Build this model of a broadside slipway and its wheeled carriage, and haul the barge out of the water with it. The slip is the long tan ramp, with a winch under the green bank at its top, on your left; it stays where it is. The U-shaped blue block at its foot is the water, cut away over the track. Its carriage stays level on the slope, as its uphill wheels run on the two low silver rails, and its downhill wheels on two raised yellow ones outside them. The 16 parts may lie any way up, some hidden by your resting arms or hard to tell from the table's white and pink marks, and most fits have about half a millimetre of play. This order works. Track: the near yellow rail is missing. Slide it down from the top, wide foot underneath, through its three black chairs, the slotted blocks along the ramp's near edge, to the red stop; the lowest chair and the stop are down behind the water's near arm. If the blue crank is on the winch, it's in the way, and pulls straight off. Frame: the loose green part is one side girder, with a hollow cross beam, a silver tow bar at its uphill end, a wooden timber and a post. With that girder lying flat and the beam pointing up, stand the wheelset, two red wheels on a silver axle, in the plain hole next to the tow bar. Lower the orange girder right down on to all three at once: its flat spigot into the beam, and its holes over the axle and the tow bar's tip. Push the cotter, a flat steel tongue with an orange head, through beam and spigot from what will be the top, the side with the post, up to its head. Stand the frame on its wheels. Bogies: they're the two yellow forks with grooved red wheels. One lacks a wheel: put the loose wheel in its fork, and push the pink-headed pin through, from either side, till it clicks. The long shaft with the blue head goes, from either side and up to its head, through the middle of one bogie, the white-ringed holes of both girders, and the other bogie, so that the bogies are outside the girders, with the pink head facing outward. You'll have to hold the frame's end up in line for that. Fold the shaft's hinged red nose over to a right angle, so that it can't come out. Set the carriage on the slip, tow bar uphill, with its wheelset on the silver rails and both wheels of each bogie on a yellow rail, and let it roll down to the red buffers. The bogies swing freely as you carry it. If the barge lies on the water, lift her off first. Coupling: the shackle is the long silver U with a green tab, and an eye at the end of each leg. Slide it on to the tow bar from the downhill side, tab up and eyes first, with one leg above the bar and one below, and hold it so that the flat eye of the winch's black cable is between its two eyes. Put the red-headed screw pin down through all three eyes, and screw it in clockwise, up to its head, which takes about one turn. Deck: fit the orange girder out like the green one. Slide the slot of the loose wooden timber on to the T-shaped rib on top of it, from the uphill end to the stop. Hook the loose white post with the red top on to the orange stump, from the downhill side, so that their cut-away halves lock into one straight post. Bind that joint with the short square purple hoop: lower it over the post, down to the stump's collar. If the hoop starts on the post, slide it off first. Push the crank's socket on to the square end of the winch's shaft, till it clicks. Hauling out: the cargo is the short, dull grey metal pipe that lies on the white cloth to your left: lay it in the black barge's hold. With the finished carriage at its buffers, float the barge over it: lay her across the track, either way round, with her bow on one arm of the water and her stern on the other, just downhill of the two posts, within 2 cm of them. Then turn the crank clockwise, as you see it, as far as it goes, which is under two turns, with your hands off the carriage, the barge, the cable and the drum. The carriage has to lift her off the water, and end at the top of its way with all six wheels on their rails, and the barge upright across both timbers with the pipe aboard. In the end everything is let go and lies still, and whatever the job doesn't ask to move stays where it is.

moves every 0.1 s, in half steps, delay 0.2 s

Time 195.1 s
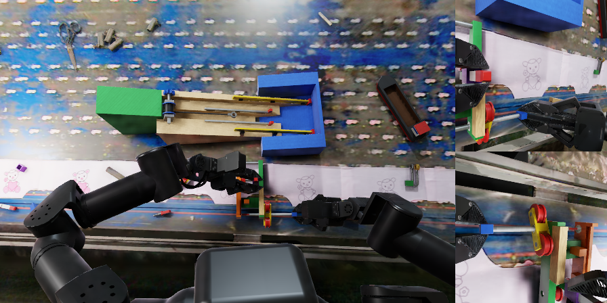C575 R537773263448585500500500600012e625677210 L510759285570571492499489401020e395690248

R488500499
R488498499
R490498499
R490498499
R488500499
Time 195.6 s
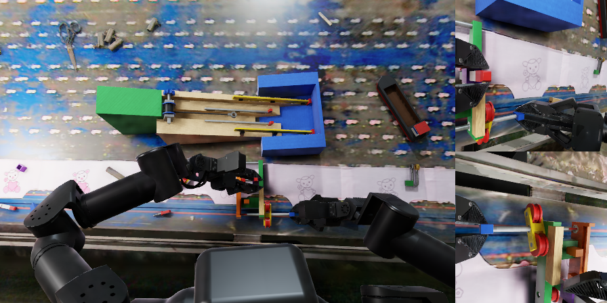C575 R535773263448585500500500600012e625679210 L510759285570571492499489401020e395690248

R492500499
R496498500
hold
hold
R496498500498502500490
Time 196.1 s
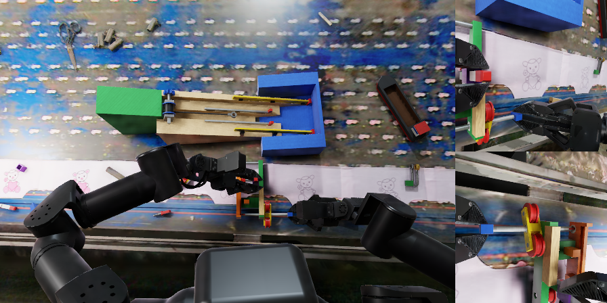C575 R534773263448585500500500600012e624680211 L510759285570571492499489401020e395690248

R492498497
R490498499
R490498499
R490498499
R488498499
R488498501
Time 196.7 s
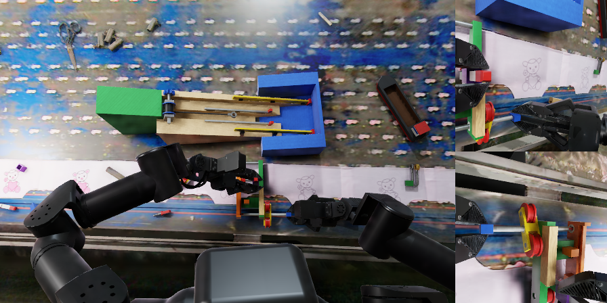C575 R533773263448586500501500600012e624681211 L510759285570571492499489401020e395690248

R488498501
R488498499
R490498499
R488498499
R488498501
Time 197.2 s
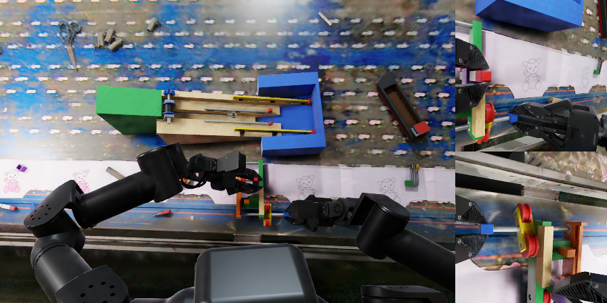C575 R531773263448586500501500600012e623683211 L510759285570571492499489401020e395690248

R488498501
R488498499
R488498499
R488498501
R488498501
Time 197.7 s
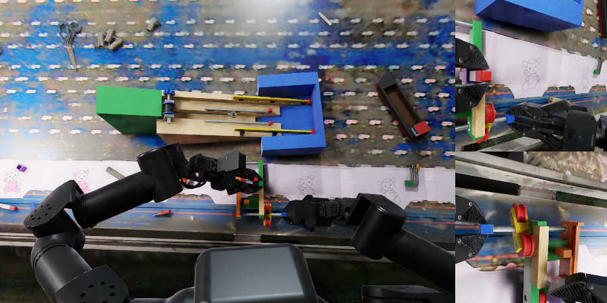C575 R529773263448586500501500600012e622685211 L510759285570571492499489401020e395690248

R488498499
R490498499
R488498501
R488498501
R488498499
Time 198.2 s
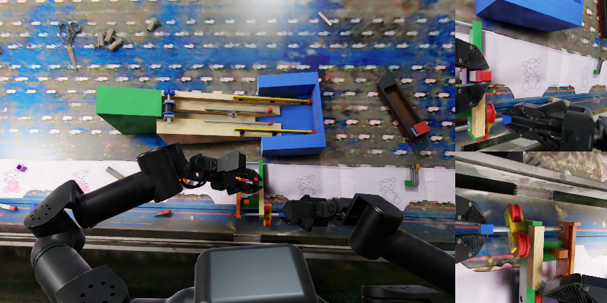C575 R527773263448586500501501600012e621686212 L510759285570571492499489401020e395690248

R490498499
R488498499
R488498501
R488498501
R488498499
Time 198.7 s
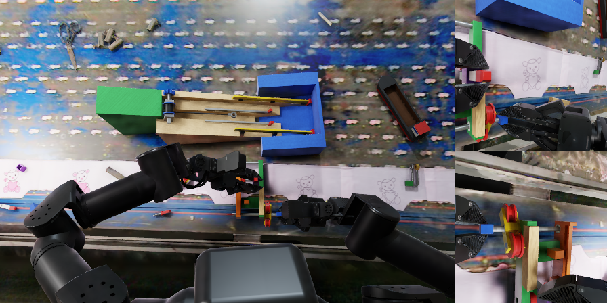C575 R525773263448586500501500600012e620688212 L510759285570571492499489401020e395690248

R488498499
R488498499
R488498499
R488498499
R488498499
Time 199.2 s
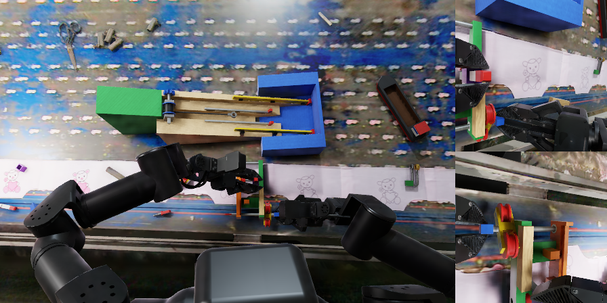C575 R523773263448586500501500600012e618689212 L510759285570571492499489401020e395690248

R488498499
R488498499
R492498499
R494498500
R496498500
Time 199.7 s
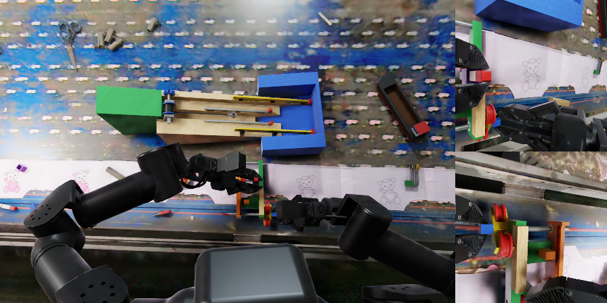C575 R522773263448586500501500600012e617691213 L510759285570571492499489401020e395690248

R496498500
R496498500
R496498500
R496498500
R496498500
R496498500
R496498500
R500500500
hold
R502500500
R504500498
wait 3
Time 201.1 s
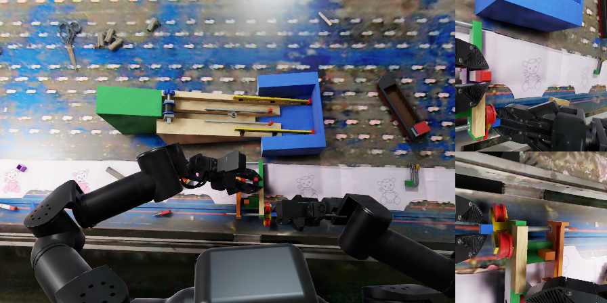C575 R522773263448585500501500600012e618691213 L510759285570571491499489401020e395690248

hold
hold
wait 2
L498502502500498500523
L498502502500500500523
L498500500500500500519
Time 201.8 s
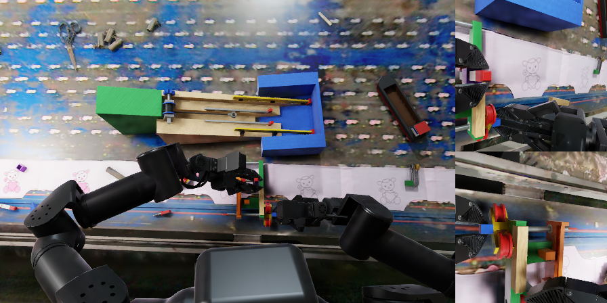C575 R522773263448585500501500600012e618690213 L510759285570571492500489401022e395690248

L502494498500500498508
L504494498
L504494498
L506492500
L504492500
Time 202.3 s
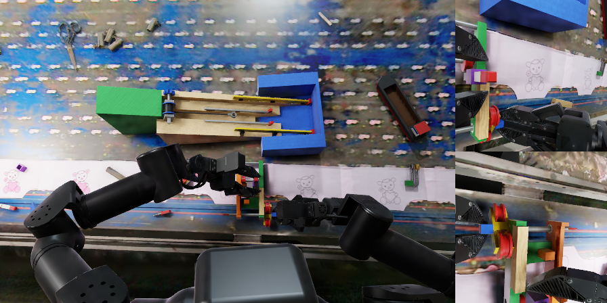C575 R522773263448585500501500600012e618690213 L509760285570571492500488401041e395690247

L504492500
L504492500
L504492500
L504492500
L504494500
L504496500
L502496500
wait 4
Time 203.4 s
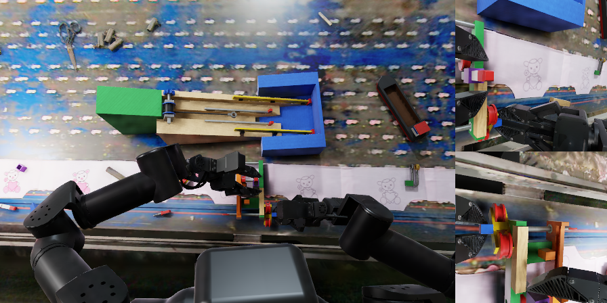C575 R522773263448585500501500600012e618690213 L509759285570571492500489401041e393689247

L476474504
L451450507
L435440514
L435442512
L449454511
L463466510
L474486506510512505500
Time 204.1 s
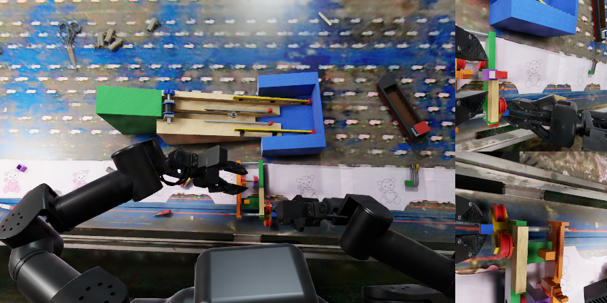C575 R522773263448585500501500600012e618690213 L497746286570571492500488401041e386681244

L478502506519524509500
L476514506529538514509
L469518508533548518509e507500513
L465520512533552520512e509502515
L471520512531554518508
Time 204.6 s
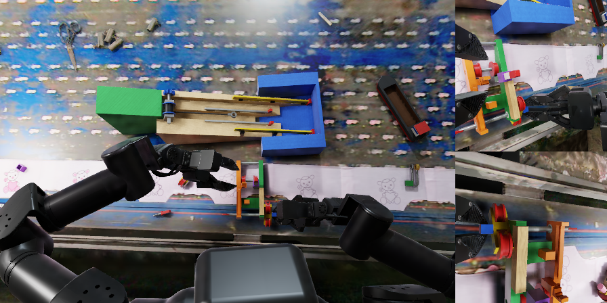C575 R522773263448585500501500600012e618690213 L489746288560579490474507404047e384677245

L469520512529556518505
L467520514527558518500
L467518516525558518500
L467518516523558518500
L467518516519560517500
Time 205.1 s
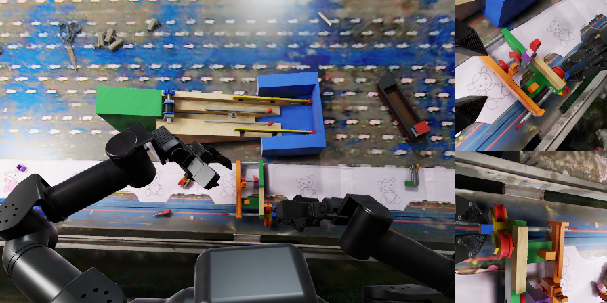C575 R522773263448585500501500600012e618690213 L481751291540591486428521434054e388677250

L467518516517562517500e537510539
L469518520513562517500e545514541
L473518518511562515500
L473518520509564515500
L469518518505564516500
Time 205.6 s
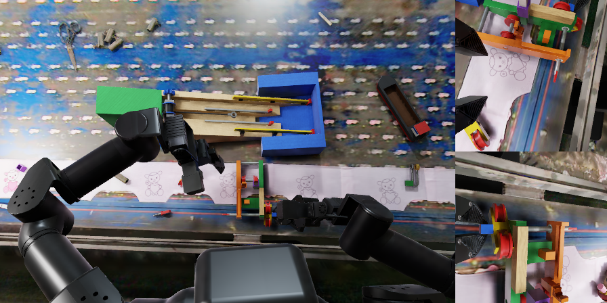C575 R522773263448585500501500600012e618690213 L472755294517597483402515487054e397677260

L469516520501564516500
L469516518501564514500
L471516520497564514500
L471516516493564516500
L481512515495550512500
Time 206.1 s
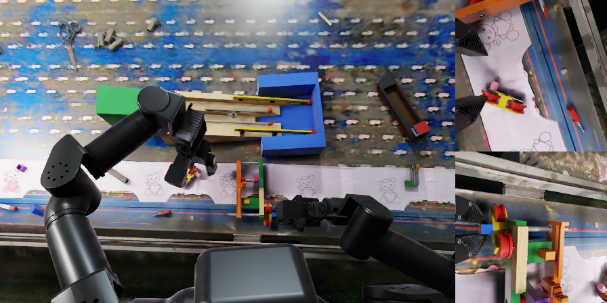C575 R522773263448585500501500600012e618690213 L462760297494598480411503545054e412675272

L489508511495534508500
L496504506498516504500
L493492514504508504500
L496498504
L496502500
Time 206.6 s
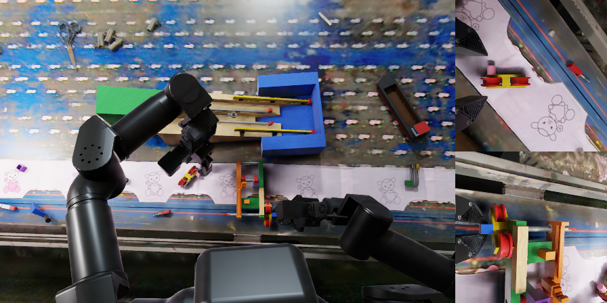C575 R522773263448585500501500600012e618690213 L460761299483597480426500567054e426672279

L496502500
L496502500
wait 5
L498526498498496502500
L498550496498494504500
L503552490
L505548486498498498500
L503534490e504504500
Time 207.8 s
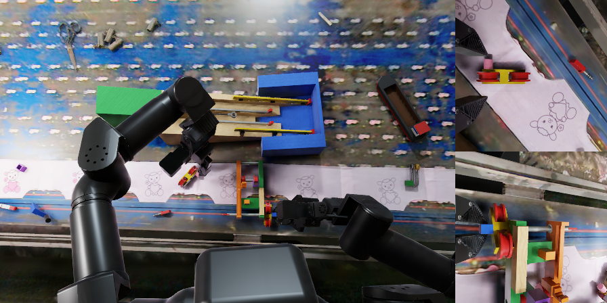C575 R522773263448585500501500600012e618690213 L458769299480596480425498566054e427674278

L503522490e502492504
L496506502
L498500504
L502500502500500500471
L502500502500500500471
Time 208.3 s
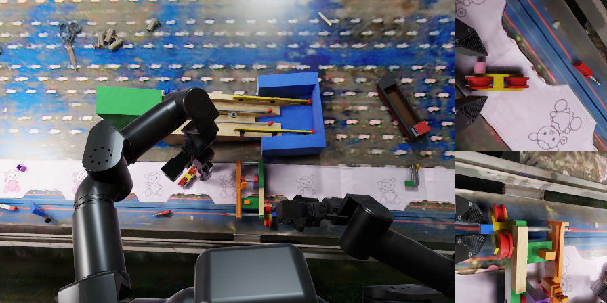C575 R522773263448585500501500600012e618690213 L458774297482596479424500565054e428675278

L502500500500500500477
L502500500500500500489
L502500500500500500489
L502498500500500500489
hold
hold
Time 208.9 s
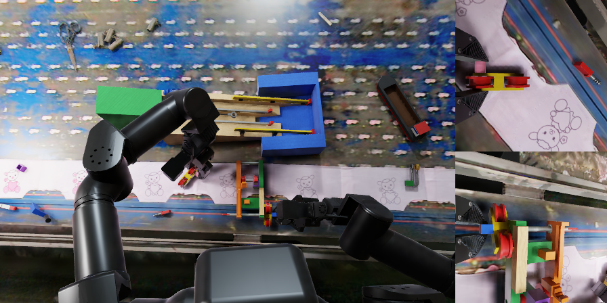C575 R522773263448585500501500600012e618690213 L457774297482596479424500565038e428675278

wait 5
L502480502
L502458502500504500490
L509444509504528498490
L517438511504552496490e508430523
L536434504502562496490e522406530
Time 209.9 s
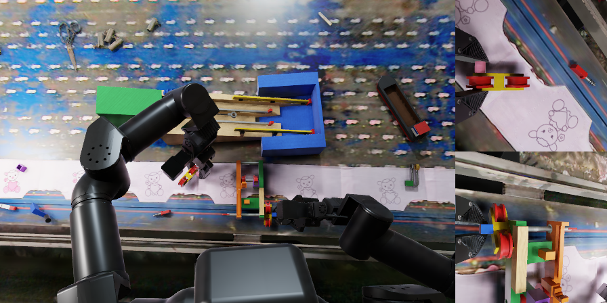C575 R522773263448585500501500600012e618690213 L458767298480596481429499571038e428669280

L534428508506568500490
L532434496504570500490
L533438482502570500490
L534446468498568500490
L535454460496568500490e524432504
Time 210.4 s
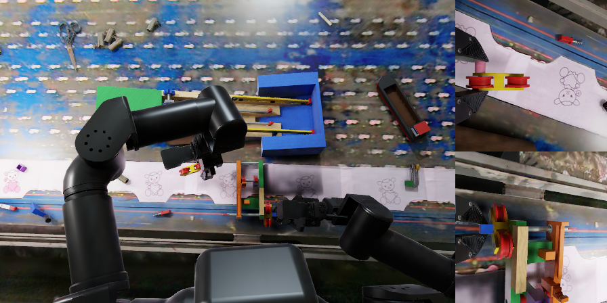C575 R522773263448585500501500600012e618690213 L467753295475597494480501598038e433652284

L530470448494568500490
L524478443492568499490
L516494435488566497490e524426494
L510504435488566497490e523432492
L496512442488566497490
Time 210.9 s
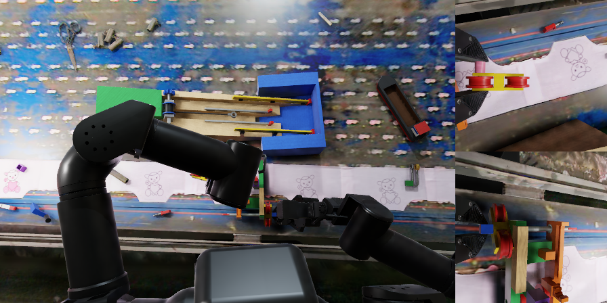C575 R522773263448585500501500600012e618690213 L476747281478597501539508592038e438637284

L496522440486566493490
L486532441486564493490
L482538443485562491490e486492497
L477544448485558491490e478500499
L473548452485554489490
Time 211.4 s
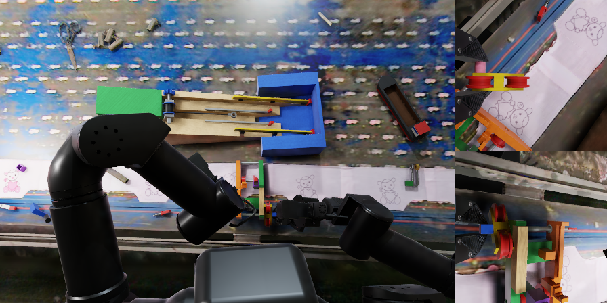C575 R522773263448585500501500600012e618690213 L478754267487599501585510552038e440627283

L473544462489548489490
L472538472493542491490
L477534478493536491490e500504502
L479530483495532492490e502506502
L485524491496522494490
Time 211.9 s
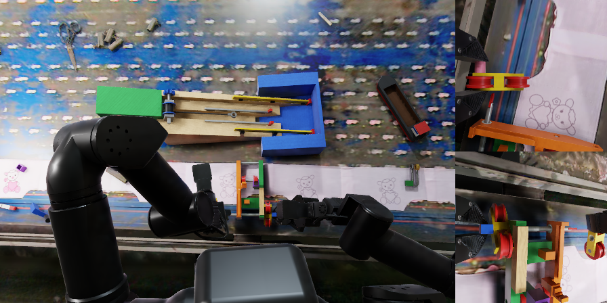C575 R522773263448585500501500600012e618690213 L474764258498600495599503511038e440627282

L489518491496516498490
L496508500498508498490
hold
hold
hold
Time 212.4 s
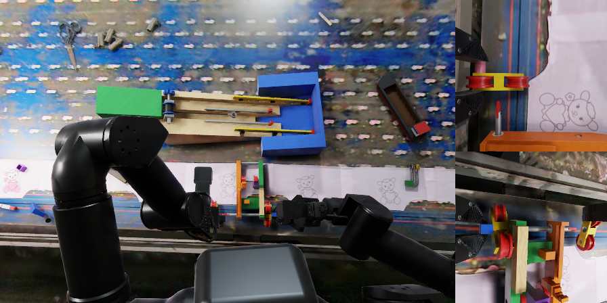C575 R522773263448585500501500600012e618690213 L471768256500600492600500499038e441628283

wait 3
L514502497500498500490
L528506494
L523504492
L511502493
hold
hold
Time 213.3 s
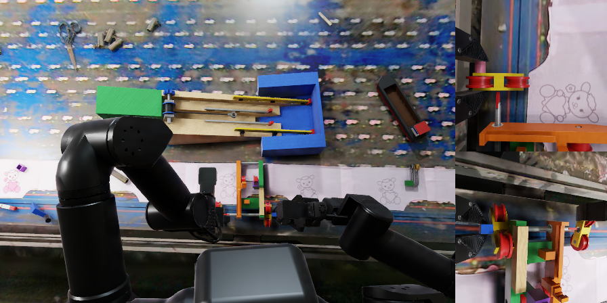C575 R522773263448585500501500600012e618690213 L475769256501600493600499500038e442629283

hold
L500500498
L498498496
hold
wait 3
L504500500
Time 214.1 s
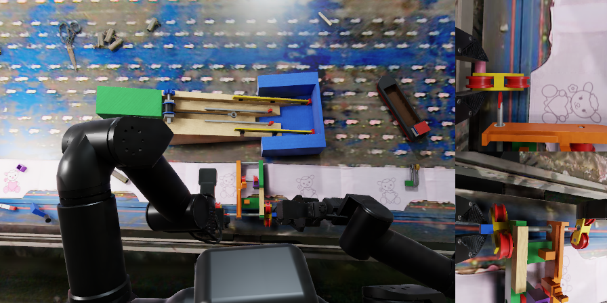C575 R522773263448585500501500600012e618690213 L475768255501600493600499500038e442629283

L506500500
L506500500
L506502500
L508502501
L506500500
hold
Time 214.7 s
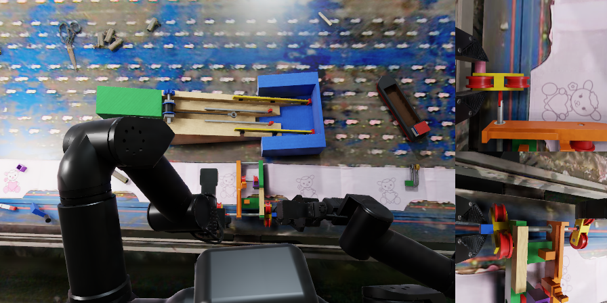C575 R522773263448585500501500600012e618690213 L476768255501600492600499500038e442630283

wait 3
L510500501
L518500501
L522502500498498498490
L522502500
L520500499
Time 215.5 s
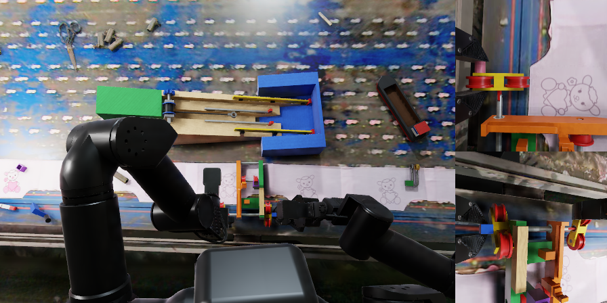C575 R522773263448585500501500600012e618690213 L479768256501600492600499500038e443630283

L522500500
L524500500
L528500498
L522500500
L522500500
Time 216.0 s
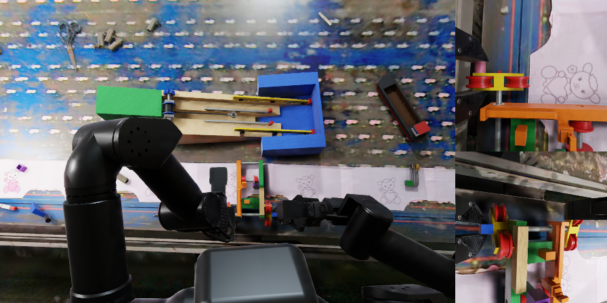C575 R522773263448585500501500600012e618690213 L483768256501600492600499501038e445632284

L518500499e496516504
L514500499e492516503
L512500499
L508500499
L506500498
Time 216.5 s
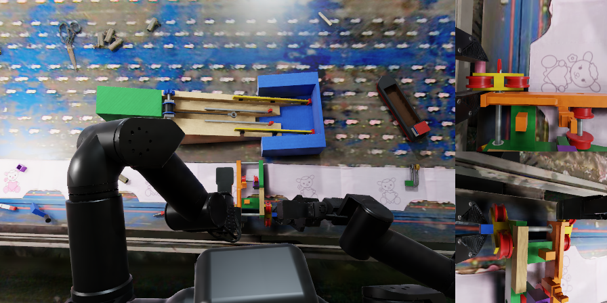C575 R522773263448585500501500600012e618690213 L487768256501600492600499501038e445634284

hold
hold
hold
L502500500500502500525
L502500500500502500525
L500500500500500500520
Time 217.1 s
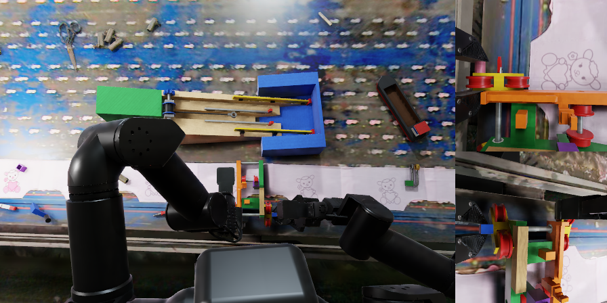C575 R522773263448585500501500600012e618690213 L487768256501600492600499501041e445634284

L500500500500500500508
hold
hold
hold
hold
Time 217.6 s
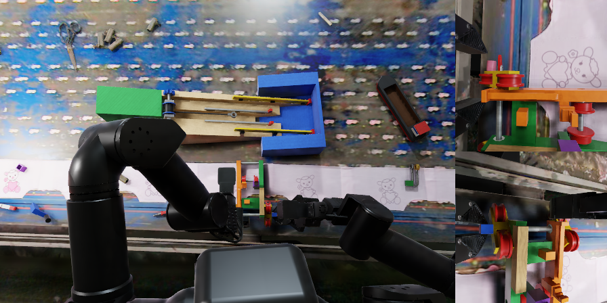C575 R522773263448585500501500600012e618690213 L488768255501600492600499500061e445633284

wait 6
L498474502
L498448504
L501432510
L501430512
R500508500 L501446510
R500516500 L503460508
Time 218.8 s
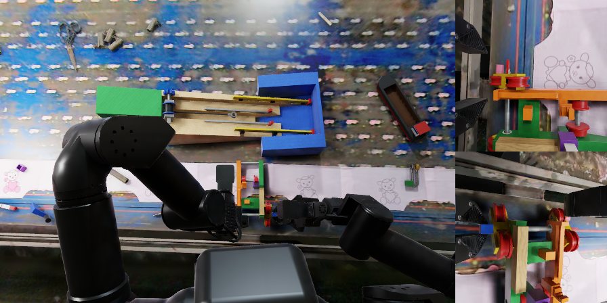C575 R522773263448585500501500600012e618690213 L487757256500600491600500500061e441626282

R500520500 L500484506502484500500
R500518498 L495500508502470500500
R504516498 L492512503502454500478
R500500500500500500490 L500500500500500500500
R500500500 L500500500500500500505
